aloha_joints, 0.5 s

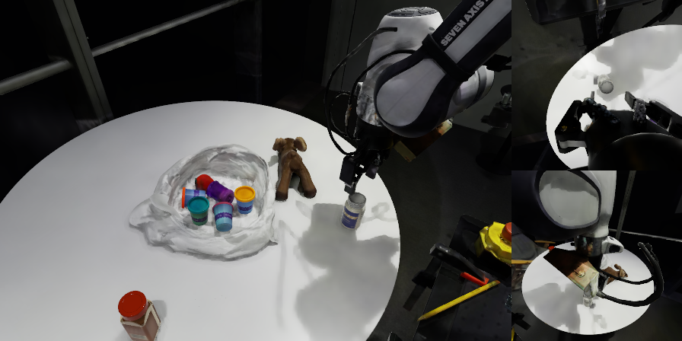R joints -18 4 5 -152 0 157 -5, 411 -93 128, 0 1 -100, 15 99 1, 73. Camera 254 444 608, 49 -58 -65, -77 -64 0
[-0.313, 0.064, 0.086, -2.661, 0.009, 2.747, -0.093, 0.83]

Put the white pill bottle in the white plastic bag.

[-0.321, 0.056, 0.085, -2.677, 0.005, 2.758, -0.111, 0.82]
